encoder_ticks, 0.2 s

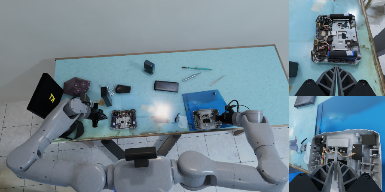R joints -36 15 4 -91 88 42 46, 285 -431 60, 31 54 -79, 6 -84 -54, 4. L joints -6 -14 26 -106 -38 10 -56, 335 200 56, -1 -56 -83, -100 2 0, 0. Camera -14 -10 1219, 38 -3 -93, -8 -100 -1
1639,2222,2093,1010,3046,2521,2569,4,1983,1893,2346,837,1615,2167,1406,0

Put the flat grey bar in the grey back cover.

1630,2209,2076,1015,3052,2499,2561,0,1983,1893,2346,837,1615,2167,1406,0
